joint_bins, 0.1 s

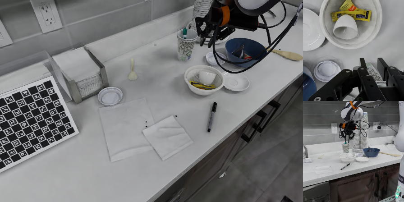R joints 10 11 -7 -115 -1 140 47, 651 35 175, 24 -1 -97, 65 74 15, 26. Camera 268 605 579, 52 -43 -74, -63 -78 1

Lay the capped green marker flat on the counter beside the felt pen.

125 137 128 141 127 129 120 74
